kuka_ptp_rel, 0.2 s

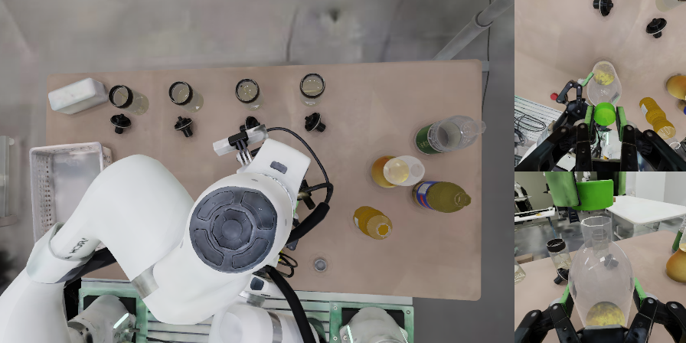R joints 22 -10 38 -153 -89 112 147, 405 -155 142, 93 -30 -22, -31 -95 0, 76. L joints -58 27 5 -64 -1 91 -71, 406 -153 261, 0 0 -100, 36 -93 0, 31. Camera 449 -206 852, 1 14 -99, 0 -99 -14

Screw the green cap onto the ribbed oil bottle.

R: GRIP(36.0)
L: PTP_REL {A1 -0.20, A2 -0.29, A3 0.14, A4 -0.86, A5 -0.01, A6 0.50, A7 -0.05}
L: GRIP(0.0)
